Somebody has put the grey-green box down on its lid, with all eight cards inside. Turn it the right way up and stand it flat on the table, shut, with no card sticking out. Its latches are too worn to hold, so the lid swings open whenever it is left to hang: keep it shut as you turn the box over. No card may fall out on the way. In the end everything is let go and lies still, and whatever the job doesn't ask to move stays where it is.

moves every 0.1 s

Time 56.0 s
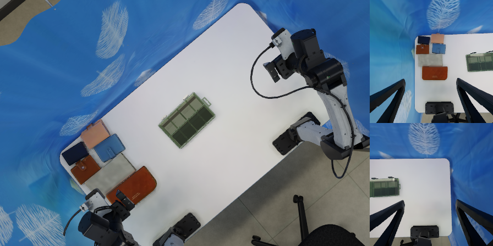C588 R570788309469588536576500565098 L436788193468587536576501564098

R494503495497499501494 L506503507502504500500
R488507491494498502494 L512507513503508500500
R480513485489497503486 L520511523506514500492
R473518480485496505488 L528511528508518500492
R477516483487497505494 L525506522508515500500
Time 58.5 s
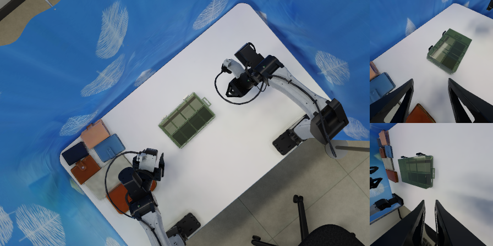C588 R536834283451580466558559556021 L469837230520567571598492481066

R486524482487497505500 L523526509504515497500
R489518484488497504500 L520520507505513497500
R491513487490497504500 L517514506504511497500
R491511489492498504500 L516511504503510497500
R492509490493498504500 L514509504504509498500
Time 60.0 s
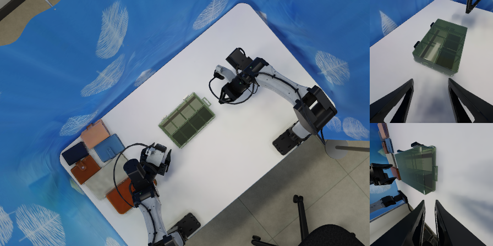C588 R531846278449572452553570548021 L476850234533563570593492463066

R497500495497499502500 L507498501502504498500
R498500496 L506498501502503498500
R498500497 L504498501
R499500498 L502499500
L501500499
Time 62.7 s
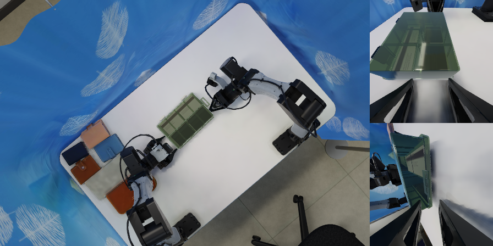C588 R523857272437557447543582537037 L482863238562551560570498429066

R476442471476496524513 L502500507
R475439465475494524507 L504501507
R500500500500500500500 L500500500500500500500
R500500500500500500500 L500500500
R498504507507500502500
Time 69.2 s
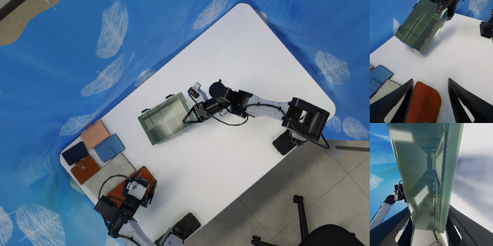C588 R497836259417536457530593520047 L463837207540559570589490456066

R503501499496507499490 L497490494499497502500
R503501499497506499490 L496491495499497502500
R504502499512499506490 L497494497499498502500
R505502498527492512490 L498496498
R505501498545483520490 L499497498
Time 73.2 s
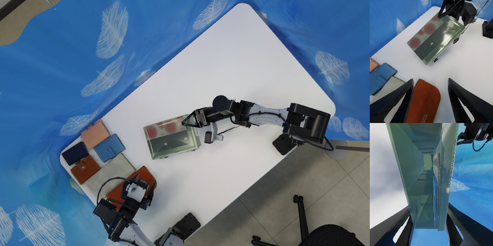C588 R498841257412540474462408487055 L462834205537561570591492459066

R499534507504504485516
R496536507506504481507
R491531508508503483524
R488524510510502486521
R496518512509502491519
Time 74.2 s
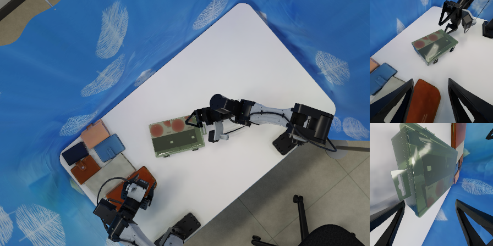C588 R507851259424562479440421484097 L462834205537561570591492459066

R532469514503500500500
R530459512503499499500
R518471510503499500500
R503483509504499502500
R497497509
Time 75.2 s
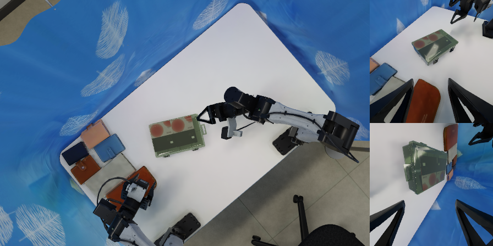C588 R516838262424561479441421482097 L462834205537561570591492459066

R500505503
R500503503
R500501502
R500501502
hold
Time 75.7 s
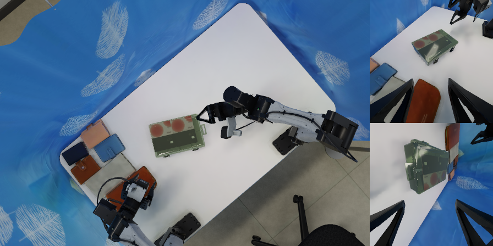C588 R516839263424562480440422482097 L462834205537561570591492459066

hold
hold
hold
hold
hold
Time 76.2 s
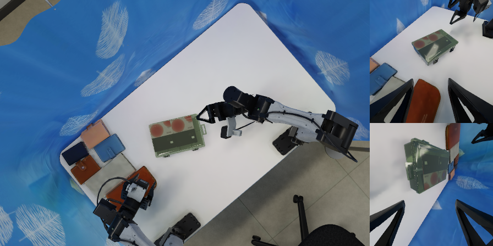C588 R516839263425563480440422482097 L462834205537561570591492459066

hold
hold
hold
hold
hold
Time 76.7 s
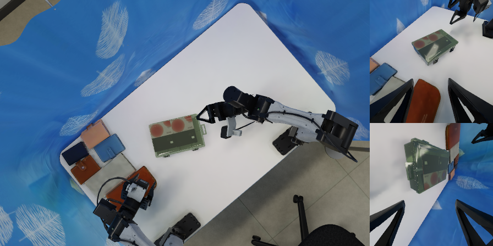C588 R516839263425563480440422482097 L462834205537561570591492459066

hold
hold
hold
hold
hold
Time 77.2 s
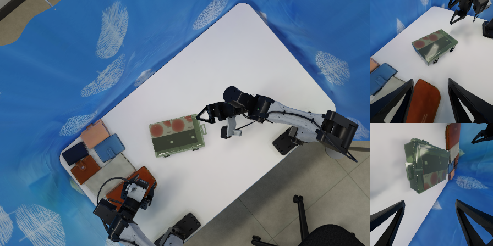C588 R516839263425563480440422482097 L462834205537561570591492459066

done
